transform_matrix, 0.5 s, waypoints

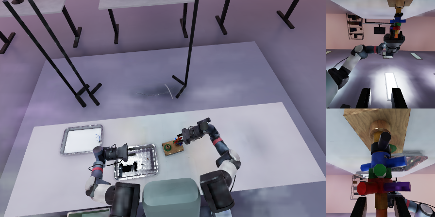R 403 -116 174, -2 80 -60, -100 -1 1, 34. L 314 217 232, 1 -100 -2, 100 1 -2, 24. Camera -94 23 1422, 53 -3 -85, -9 -100 -2
right matrix: 0.002 -1.000 -0.017 0.403 -0.598 -0.014 0.801 -0.116 -0.801 0.009 -0.598 0.174; gripper: 0.034
left matrix: -0.024 1.000 0.012 0.314 0.023 0.012 -1.000 0.217 -0.999 -0.023 -0.023 0.232; gripper: 0.024

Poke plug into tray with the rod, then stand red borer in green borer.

right matrix: 0.001 -1.000 -0.016 0.404 -0.599 -0.013 0.801 -0.173 -0.801 0.008 -0.599 0.217; gripper: 0.036
left matrix: -0.025 1.000 0.011 0.314 0.023 0.012 -1.000 0.217 -0.999 -0.025 -0.023 0.232
